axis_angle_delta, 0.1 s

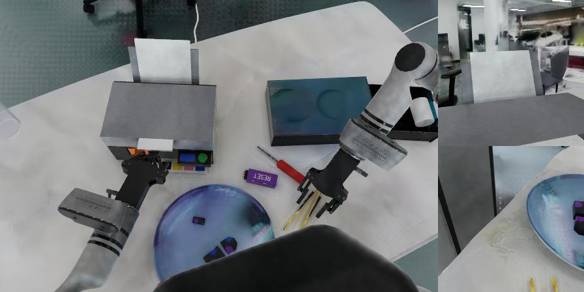R 204 -231 57, -36 59 -72, 85 53 1, 42. L 404 42 108, 78 -59 -21, -60 -80 -1, 0. Camera 101 10 725, 40 -14 -91, -34 -94 0

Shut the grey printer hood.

right gripper: 4.3
left position: -0.5 -0.3 -0.8; rotation: 0.11 0.99 -0.06 0.4
